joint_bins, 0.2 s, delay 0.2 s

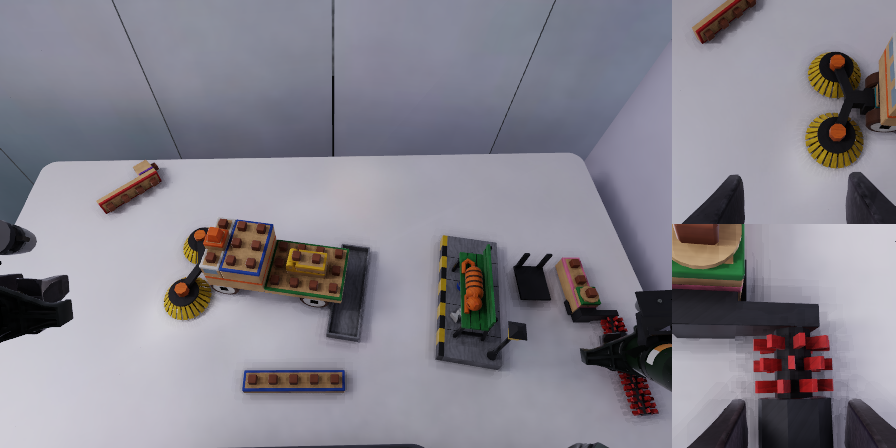R joints -56 98 -21 -59 -22 4, 213 -497 31, 50 -21 -84, -3 -98 22, 42. L joints -4 37 -41 3 52 -4, 209 294 278, 70 -5 -72, -5 -100 2, 46. Camera 2 -33 704, 55 -1 -83, -2 -100 0

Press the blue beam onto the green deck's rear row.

126 117 128 100 130 156 110 128 128 128 128 128 128 117
